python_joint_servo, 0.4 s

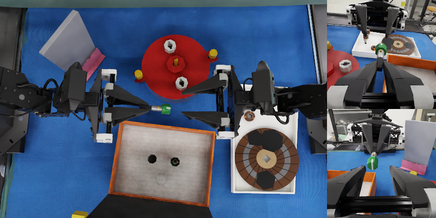R joints -1 4 59 0 -63 0, 3 -45 197, -1 100 0, 100 1 -1, 37. L joints 0 -4 58 0 -51 -5, -6 49 190, -1 -99 -16, -100 0 9, 6. Camera -141 -7 792, 21 2 -98, 1 -100 -2
right.servo_j([-0.014, 0.068, 1.033, -0.008, -1.101, -0.005])
right.gripper.move(0.037)
left.servo_j([-0.002, -0.078, 1.017, 0.004, -0.889, -0.092])
left.gripper.move(0.006)

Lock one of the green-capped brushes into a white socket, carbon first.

right.servo_j([-0.003, 0.069, 1.022, 0.006, -1.096, -0.017])
right.gripper.move(0.038)
left.servo_j([0.012, -0.009, 1.068, 0.002, -1.168, -0.003])
left.gripper.move(0.000)
